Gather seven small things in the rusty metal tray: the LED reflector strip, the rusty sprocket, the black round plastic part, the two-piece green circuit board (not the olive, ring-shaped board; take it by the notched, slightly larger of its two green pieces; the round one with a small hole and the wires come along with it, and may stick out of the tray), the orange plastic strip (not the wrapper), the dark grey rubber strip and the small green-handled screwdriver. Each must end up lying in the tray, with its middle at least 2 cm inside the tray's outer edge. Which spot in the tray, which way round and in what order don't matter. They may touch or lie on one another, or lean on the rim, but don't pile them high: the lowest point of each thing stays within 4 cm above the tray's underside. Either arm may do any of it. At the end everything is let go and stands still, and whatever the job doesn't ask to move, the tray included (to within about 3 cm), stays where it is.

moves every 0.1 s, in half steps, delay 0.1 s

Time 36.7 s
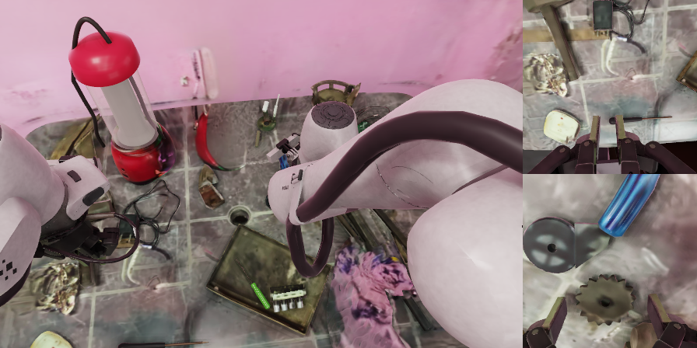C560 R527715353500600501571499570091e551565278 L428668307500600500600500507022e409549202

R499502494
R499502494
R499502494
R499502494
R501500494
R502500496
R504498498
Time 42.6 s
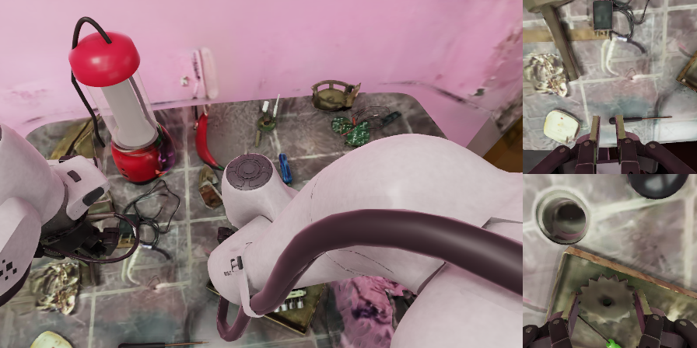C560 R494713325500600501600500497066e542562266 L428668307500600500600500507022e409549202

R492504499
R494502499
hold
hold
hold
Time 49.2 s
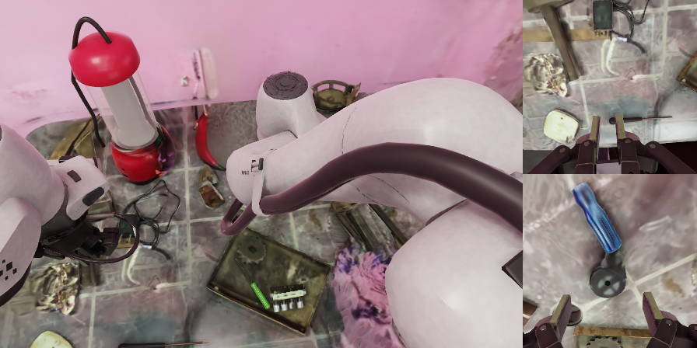C560 R507704358500600502594500467082e545565274 L428668307500600500600500507022e409549202

R494544503
R492536503
R492526503
R492522503
R494520503
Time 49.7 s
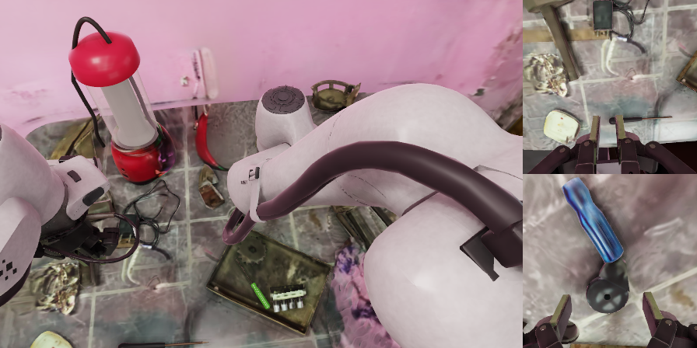C560 R507711358501600502594500467082e543568277 L428668307500600500600500507022e409549202

R494518503
R494516501
R496514496
R497512490496502502500
R499510490496502502500
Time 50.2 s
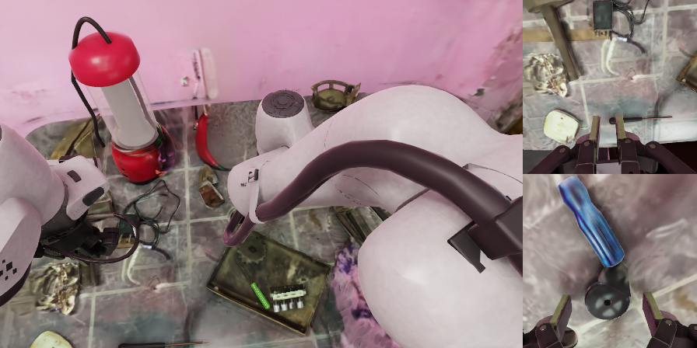C560 R507713358501600502594500466082e542569278 L428668307500600500600500507022e409549202

R499508490
R499506492
R499504492
R497502494
R497502494
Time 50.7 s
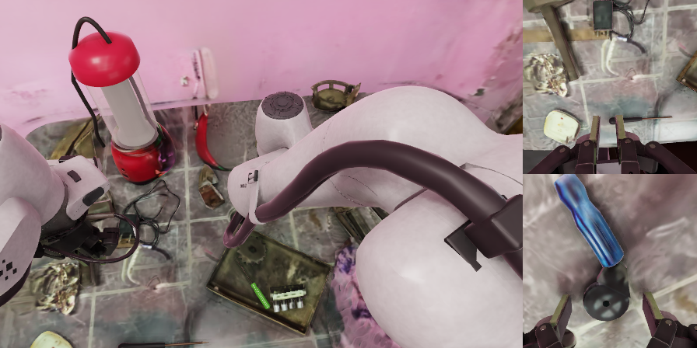C560 R507714358501600502594500466082e542570279 L428668307500600500600500507022e409549202

R499502494
R499502494
R501502494
R500500496
hold
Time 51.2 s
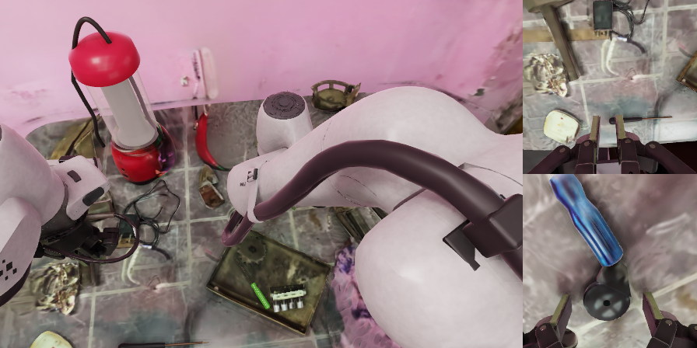C560 R507714357500600501593500464082e542570279 L428668307500600500600500507022e409549202

hold
hold
hold
hold
hold
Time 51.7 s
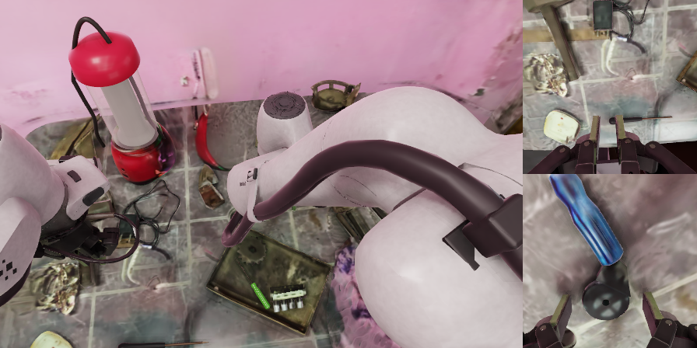C560 R507714357500600500594500466082e542570279 L428668307500600500600500507022e409549202

R500498500500500500460
R500498500500500500460
R502498500500500500460
R502500500500500500460
R502500500500500500460
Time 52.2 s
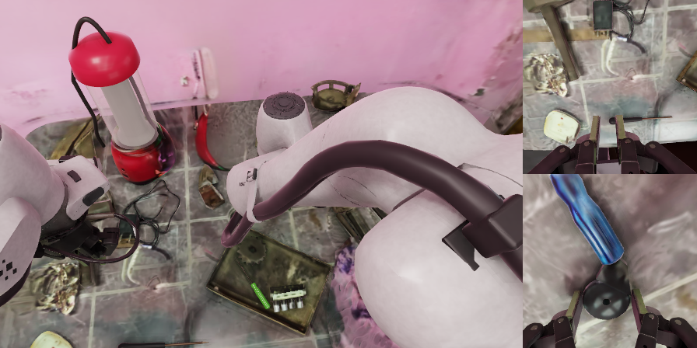C560 R507714357500600500594500466056e542570279 L428668307500600500600500507022e409549202

R502496500500500500460
R502496498500500500460
R503494494500500500460
R501494490
R501494486
R502494482
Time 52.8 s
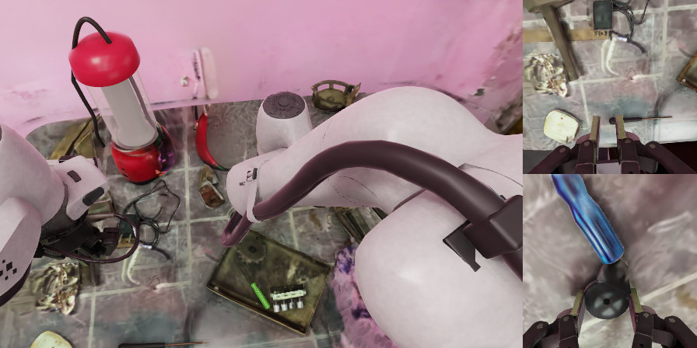C560 R507714356500600500594500466052e542570278 L428668307500600500600500507022e409549202

R502494478
R504470478
R504446480
R506418474
R507400469500500500490
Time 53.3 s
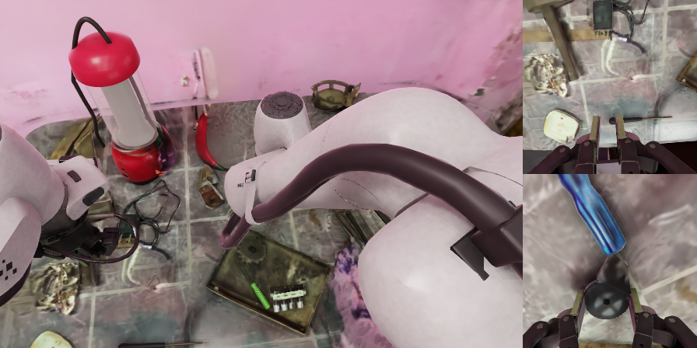C560 R506712355500600500594500467052e542568276 L428668307500600500600500507022e409549202

R509400451500498498490
R510406435502494498490
R514426415502492496490
R515444401502492496490
R516464393502494496490
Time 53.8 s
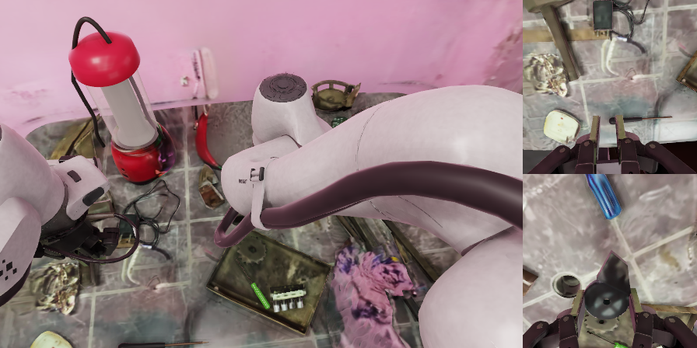C560 R504696347498600498596501471052e548559266 L428668307500600500600500507022e409549202

R517478389504494496490
R510486396508494499490
R501488406512494501490
R496496413514494505490
R494504415514494505490
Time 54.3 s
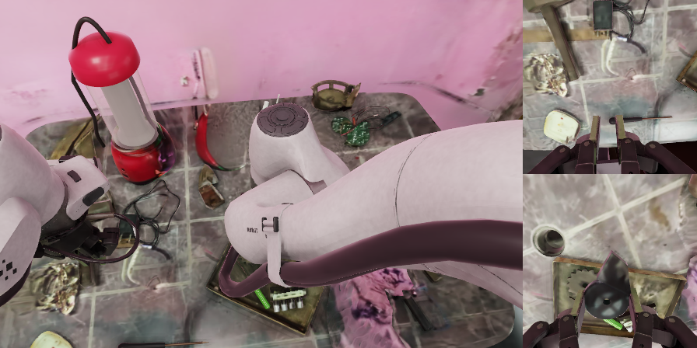C560 R504694329499600498597500477052e554554256 L428668307500600500600500507022e409549202

R497526423514494505490
R499544430512494503490
R503560452510496501490
R505564470508500501490
R503558488506502501490
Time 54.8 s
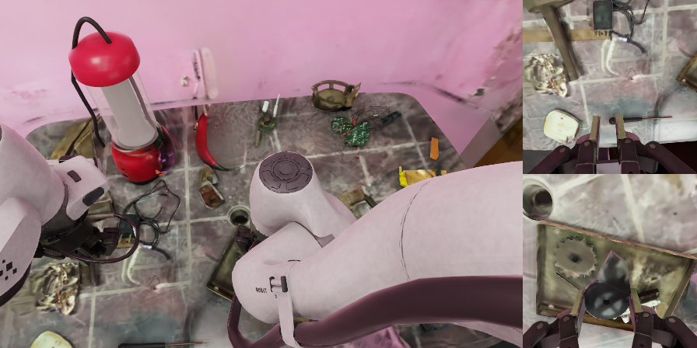C560 R503700316497600501598503482052e555552252 L428668307500600500600500507022e409549202

R500554498
R498548500
R496536502504502500490
R496530502
R494526501
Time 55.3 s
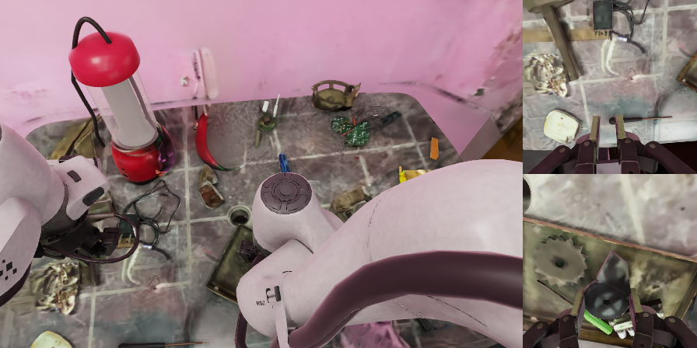C560 R505708314498600501599502483052e551555256 L428668307500600500600500507022e409549202

R492518503
R494516503502504502490
R494516501
R496514500500504500490
R500514496
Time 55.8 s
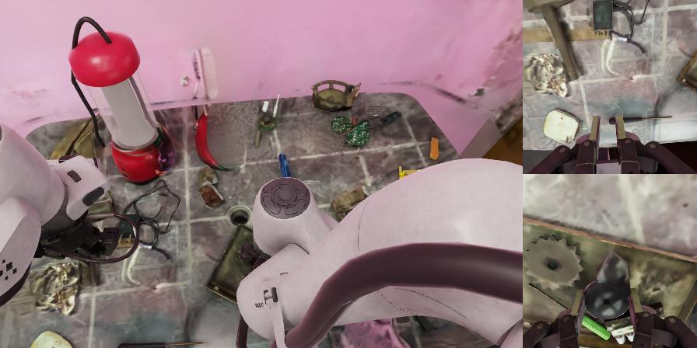C560 R505711313499600501599501483052e549556258 L428668307500600500600500507022e409549202

R502512496498502498490
R500508496
R498506498
R498504500
R496504500
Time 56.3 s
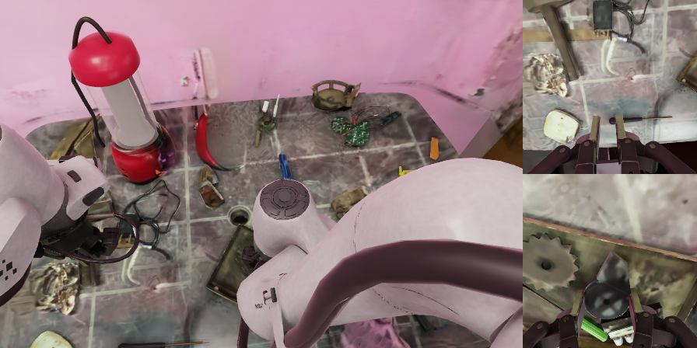C560 R506712313500600500599500483052e548556258 L428668307500600500600500507022e409549202

R496504502
R498504502
R498502504
R499502506
R499500506
hold
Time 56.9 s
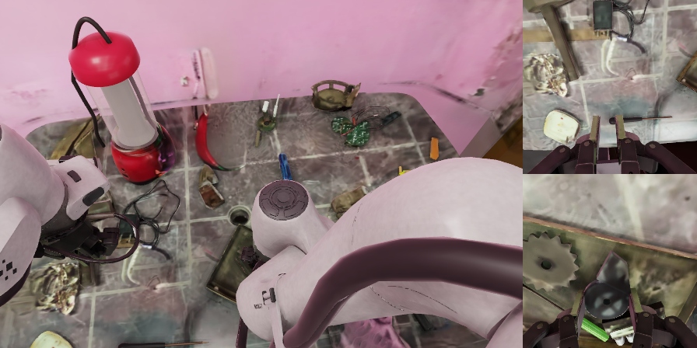C560 R506712312500600499598500482052e548556259 L428668307500600500600500507022e409549202

hold
hold
hold
hold
R500500500500500500514
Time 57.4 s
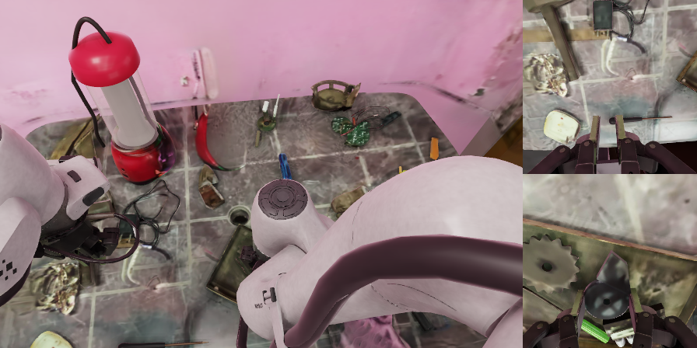C560 R506712313500600500598500482052e548556259 L428668307500600500600500507022e409549202

R500500500500500500511
R500496500500500500511
R500494500500500500505
R500472500
R502448498
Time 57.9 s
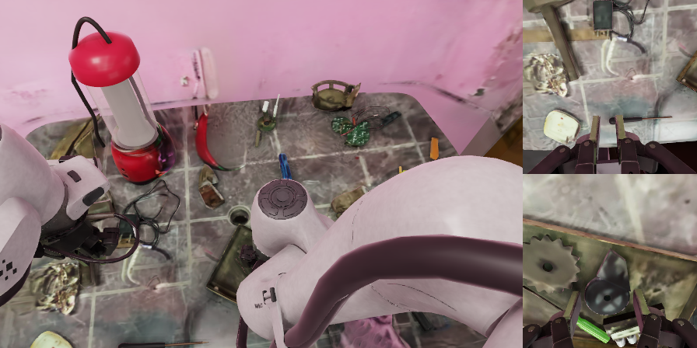C560 R506712313500600500598500482064e549556259 L428668307500600500600500507022e409549202

R510422501
R520402504
R541400512
R556406519
R574428523500502502482
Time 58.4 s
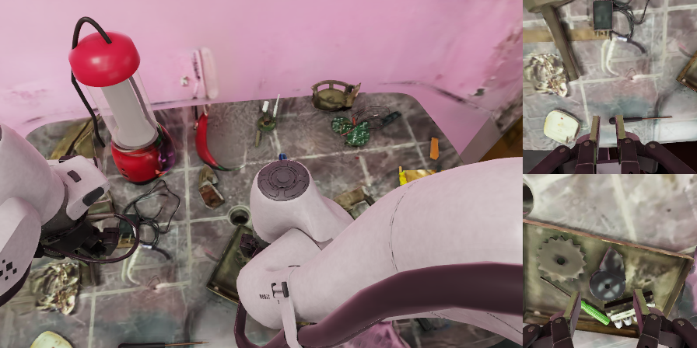C560 R506703315501600500598499482064e554553254 L428668307500600500600500507022e409549202

R586448524500498502482
R592468525500496502485
R594480525498494502495
R592488525498494502500
R590492525498494502500
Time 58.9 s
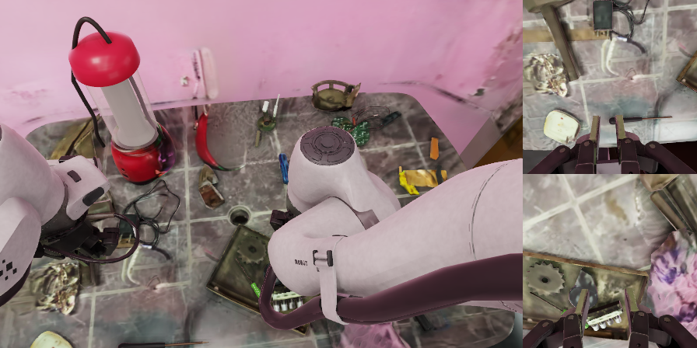C560 R521694324501600501598500479045e563550249 L428668307500600500600500507022e409549202

R588492524498494502500
R586492526498494502500
R586492526498494502500
R584492530498494502500
R583492534500494502500
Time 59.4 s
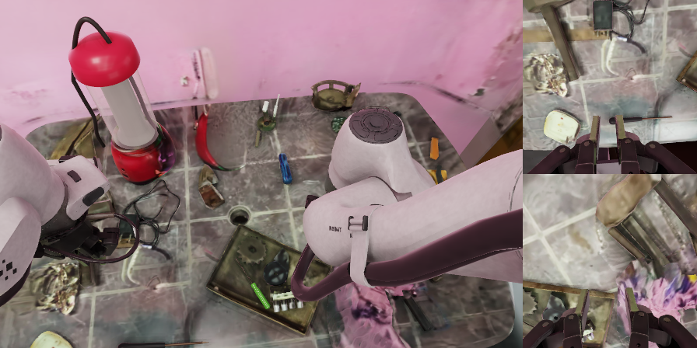C560 R536694331501600500598499478045e566550250 L428668307500600500600500507022e409549202

R581492538500494502500
R581494540498492502500
R580498542498492502500
R578500542498494502500
R578502544496494502500
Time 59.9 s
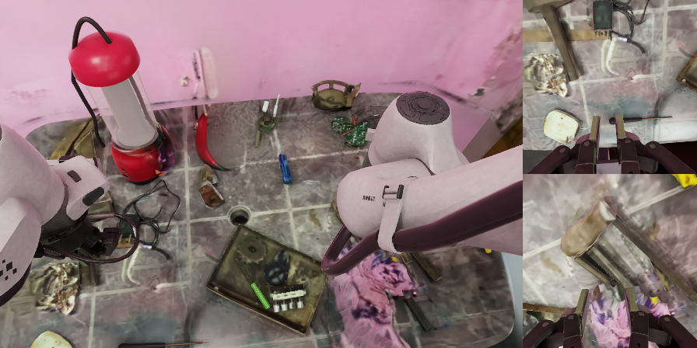C560 R554692339501600501598499479045e569550252 L428668307500600500600500507022e409549202

R576504543496496502500
R574504545496496504500
R574504547498496504500
R574504547498496504500
R574504547498496504500
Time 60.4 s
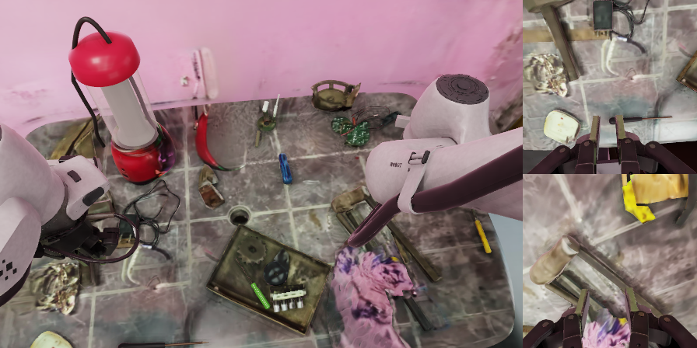C560 R568692346502600501598498479045e570551256 L428668307500600500600500507022e409549202

R574504547497496506500
R574504549497496506500
R574504549498496504500
R574506551498496504500
R574506551498496504500
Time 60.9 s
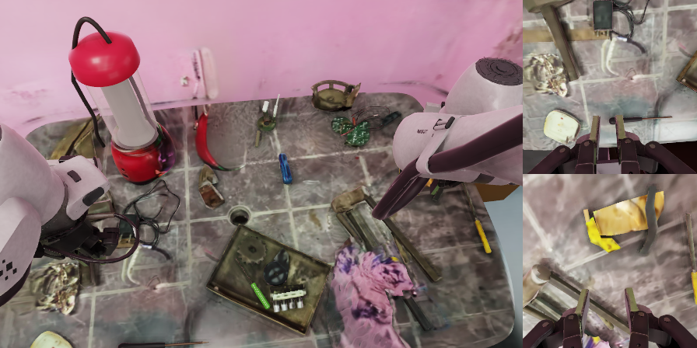C560 R585692355502600501598498478045e571554264 L428668307500600500600500507022e409549202

R549506539498496504500
R545510536498494504500
R537512534499494506500
R537512532499496506500
R528510525499496506500
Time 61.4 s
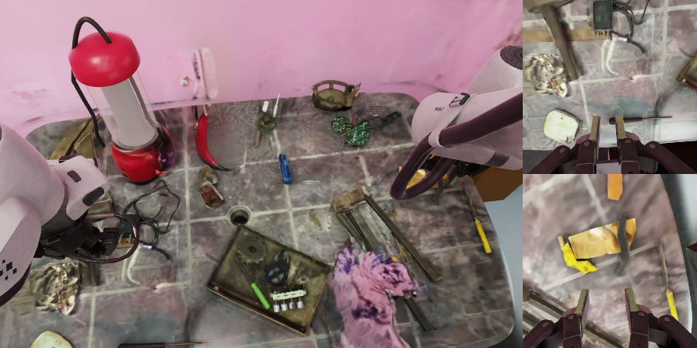C560 R596693362502600500598498478045e571557270 L428668307500600500600500507022e409549202

R522512522499496506500
R514514521499496506500
R510514519499496506500
R506514519499496506500
R504514516501496506500
